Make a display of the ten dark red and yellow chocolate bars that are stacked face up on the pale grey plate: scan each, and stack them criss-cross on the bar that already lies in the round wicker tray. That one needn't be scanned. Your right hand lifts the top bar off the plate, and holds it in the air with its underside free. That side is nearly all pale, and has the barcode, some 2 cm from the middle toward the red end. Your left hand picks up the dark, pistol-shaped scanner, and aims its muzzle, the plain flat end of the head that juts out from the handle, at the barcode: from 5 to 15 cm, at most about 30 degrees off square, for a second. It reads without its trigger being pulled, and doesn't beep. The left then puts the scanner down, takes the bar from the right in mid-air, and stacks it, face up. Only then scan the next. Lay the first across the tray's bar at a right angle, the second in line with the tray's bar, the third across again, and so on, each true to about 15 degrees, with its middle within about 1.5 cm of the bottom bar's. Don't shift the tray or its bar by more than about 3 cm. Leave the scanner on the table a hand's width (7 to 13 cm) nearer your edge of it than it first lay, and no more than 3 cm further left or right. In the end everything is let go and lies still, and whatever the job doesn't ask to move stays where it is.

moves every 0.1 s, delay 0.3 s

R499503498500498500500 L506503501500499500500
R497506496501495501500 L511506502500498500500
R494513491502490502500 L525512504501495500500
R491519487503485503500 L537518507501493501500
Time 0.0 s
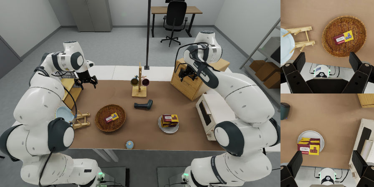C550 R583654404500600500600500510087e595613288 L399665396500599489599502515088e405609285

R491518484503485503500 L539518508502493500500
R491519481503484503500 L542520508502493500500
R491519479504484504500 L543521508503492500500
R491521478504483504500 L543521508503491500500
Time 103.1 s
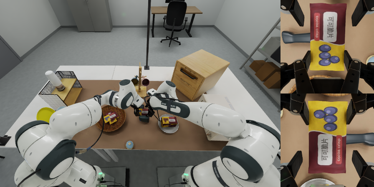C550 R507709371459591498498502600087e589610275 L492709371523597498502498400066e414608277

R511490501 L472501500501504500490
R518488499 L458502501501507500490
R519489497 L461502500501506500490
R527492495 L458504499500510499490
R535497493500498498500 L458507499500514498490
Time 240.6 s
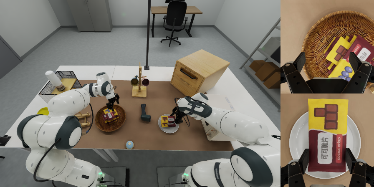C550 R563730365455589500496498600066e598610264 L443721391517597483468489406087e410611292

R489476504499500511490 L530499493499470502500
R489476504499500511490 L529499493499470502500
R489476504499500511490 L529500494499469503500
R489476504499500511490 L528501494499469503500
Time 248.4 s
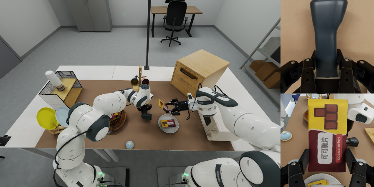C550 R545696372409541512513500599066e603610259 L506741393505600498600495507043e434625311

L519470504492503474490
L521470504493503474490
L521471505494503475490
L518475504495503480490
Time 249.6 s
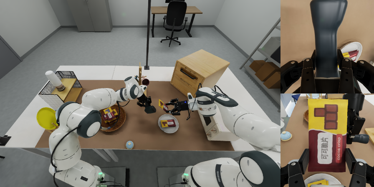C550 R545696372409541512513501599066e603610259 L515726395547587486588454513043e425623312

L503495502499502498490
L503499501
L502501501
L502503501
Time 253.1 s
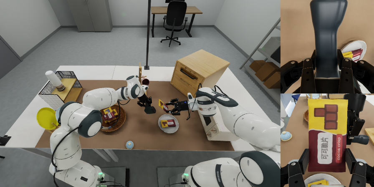C550 R545696372409541512513500599066e603610259 L513728395537592486593464507043e427623312

L480531499508498524490
L482532499507498522490
L486534500504499515490
L489536501502499510490
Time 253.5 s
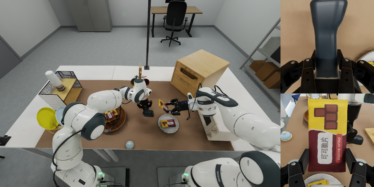C550 R545696372409541512513500599066e603610259 L508735393512599495599488505043e431624311

L491527503501499506523
L493518505501499503523
L496509506501499502523
L497504505501499501517
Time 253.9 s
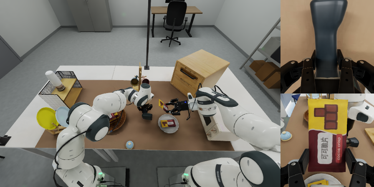C550 R545696372409541512513500599066e603610259 L505745392499600498600501505046e435626311

L498504504501499501505
L498504504
L498504503
L499504502
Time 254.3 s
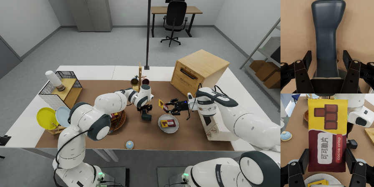C550 R545696372409541512513500599066e603610259 L505745392499600498600501505066e436627312

L500504502
L501503501
L501502501
hold
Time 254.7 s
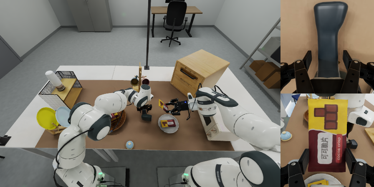C550 R545696372409541512513501599066e603610259 L504746393498600499600502506066e436627312

R499501500500500498490 L500492501500500500522
R499502499500499496490 L500483501500500500522
R498503499500499492490 L499469500500501500520
R497504500500498489490 L496457497500502501508
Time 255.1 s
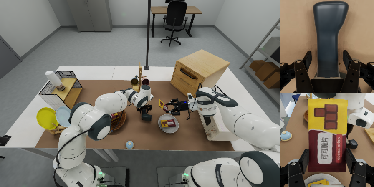C550 R545696371409541512513501599066e603610259 L504746393498600499600502506067e436627312

R497503501500498488490 L493452493
R497503502500497486490 L486449487499508501500
R497504503500497485490 L480449483499513500500
R497503504500498487490 L479460482499514500500
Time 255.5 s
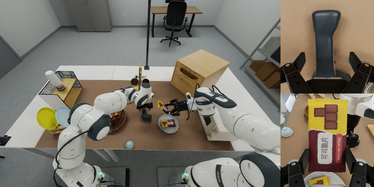C550 R544698370413549509511500599066e602610258 L506738395499600501600501506087e435626311

R496504505500498486490 L471463477499518500500
R496505504500497485490 L466464473499523499500
R497504505500498487490 L470472473498520499500
R496504505500497486490 L468469470498521498500
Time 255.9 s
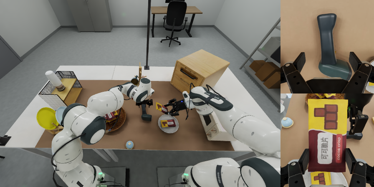C550 R543699369421561507508500600066e601611256 L503726395500600504600500496087e431621305

R497504505500497485490 L468467468498523498500
R498503505500498488490 L473473470497520498500
R496504505500498487490 L471470468498521498500
R496505505499497485490 L470468467498524497500
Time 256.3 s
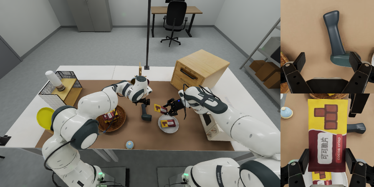C550 R542701369431572504504499600066e600611255 L496717393501600506597500476087e425616298

R497505506499498488490 L474475469497520497500
R495505507499497487490 L475474469498522497500
R495507507499497485490 L476475468498525497500
R488509508499497485490 L482480468499528497500
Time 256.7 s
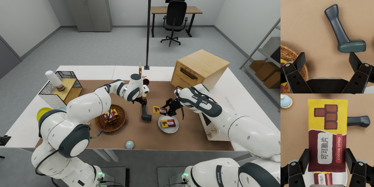C550 R541702368442581501502500600066e598611255 L490709389504600507591499458087e420612291

R480509509499497486490 L488485469499530497500
R467510510499498491490 L494491470499530497500
R459510511499499495490 L498495472499531496500
R452511512 L501497473499531496500
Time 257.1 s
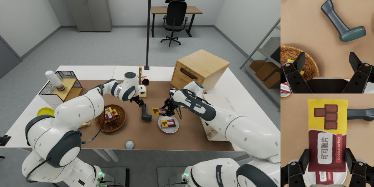C550 R539704367455589499499500600066e596610256 L486702385507599508578499438087e416610284

R448511512 L503497474500531496500
R446511511 L505497475501531496500
R445511511 L506497476501531495500
R447510511 L506497477501531495500
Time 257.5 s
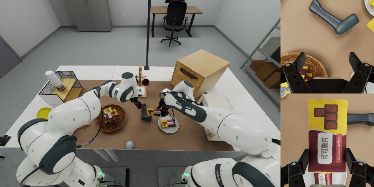C550 R528706368459591500499500600066e593610261 L486700381511599506557498418087e413609280

R450509510 L506497478501531494500
R461508510 L505498478501530495500
R469507509 L506499479501530495500
R480506509 L506507480501525495500
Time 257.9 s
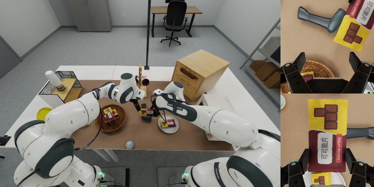C550 R514707369459591499499500600066e591610267 L489699377515599504531499405087e412608278

R487504508 L506513482500519496500
R491504507 L503513485500513496500
R492503507 L503514487499508497500
R492503506 L502514490499505497500
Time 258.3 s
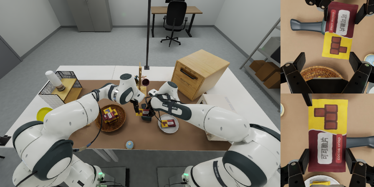C550 R509708369459591499499501600066e589610271 L491700375518598502508500400087e412608277

R492503506 L503514491499504497500
R493504505 L503514492499504497500
R495503504 L503514492499503497500
R497502503 L504514492499503498500
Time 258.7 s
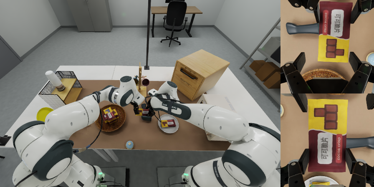C550 R508708370459591499499501600066e589610272 L491704374519598502504501400087e412608277

L503513492498503498500
L504511492498503498500
R502498499 L503508493498503498500
R502499498 L502506493499503497500
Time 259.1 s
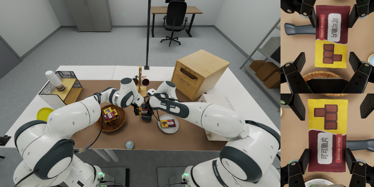C550 R506710371459591498498501600066e588611275 L492707373519598502503501400087e413608278

R502499498 L502504493499503497500
R502499498 L502503492499503497500
R502499498 L501503492499503498500
R502499498 L501503492498503498500
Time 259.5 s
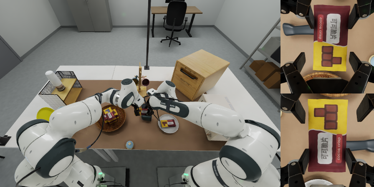C550 R506709372459591498498501600066e588611275 L492708374519598502503501400087e413608279

R502499498 L501503492499502498500
R502499498 L500501494
R502499498 L499500496
R502500498 L499498497
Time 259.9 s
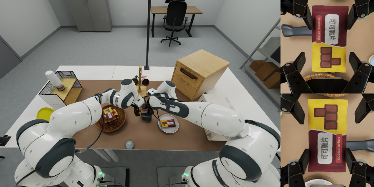C550 R506709372459591498498501600066e588611275 L493709372520598500502500400087e413608279

R502501498 L499497498
R502502498 L500497499
R502501498
hold
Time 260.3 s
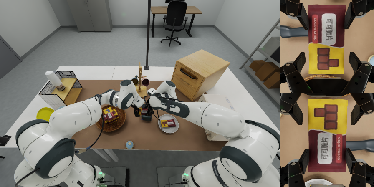C550 R506709372459591498498501600066e588611275 L492709372521598500501500400087e413608278

hold
hold
hold
hold
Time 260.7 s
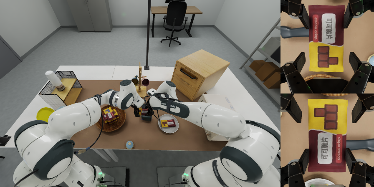C550 R507709371459591498498501600066e589611274 L493709371521598500501500400087e412608278

hold
L499501501500500500460
L499501501500500500460
L500501501500500500460
L500501501500500500460
L500501500499500500460
L500501500499500500460
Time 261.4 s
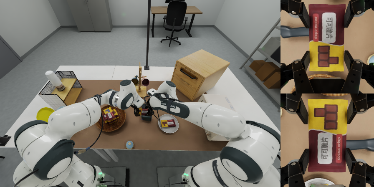C550 R507709371459591498498501600066e589610274 L492709372521598500501500400066e412608278

L500501500499500500460
hold
hold
hold
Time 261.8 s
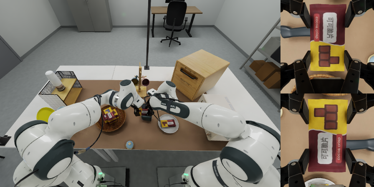C550 R507709371459591498498501600066e589610274 L492709372521598500501500400066e412608278

hold
R499500501500500500522
R499500501500500500522
R499500501500499500522
R499500501500500500515
L501498500
L501496500
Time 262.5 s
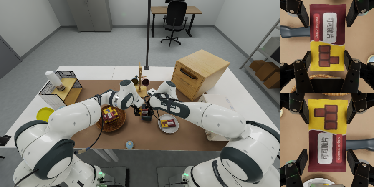C550 R507709371459591498498501600084e589610274 L492709372521598500501499400066e413608278

L501496500
L501496500
L501497499
L500498499
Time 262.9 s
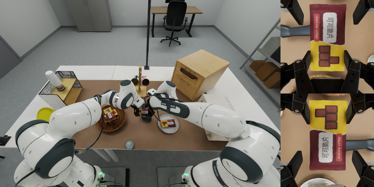C550 R507709371459591498498501600087e589610274 L492710372521598499501499400066e413608278

hold
hold
R503496500 L494499499
R506491501 L488498499
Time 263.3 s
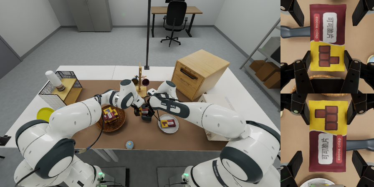C550 R507709371459591498498501600087e589610274 L493709372521598499501499400066e413608278

R518491500500499500500 L473499499501498500490
R529492498 L459499499501495500490
R529494496 L459500498501495500490
R536505493501497499500 L455502496501493499490
R540515490501496498500 L454504494501492499490
R544522488501496498500 L452505494501490498490
